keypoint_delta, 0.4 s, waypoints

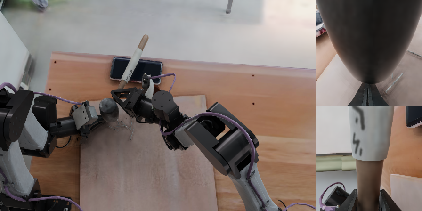R -123 982 386, -87 19 46, 17 98 -8, 22. L -166 1036 330, 87 38 32, 35 -2 -94, 0. Camera 1064, 0 94 34, 100 0 0

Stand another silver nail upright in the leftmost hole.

R498477499503520500496478504 L501503500499499503502499494
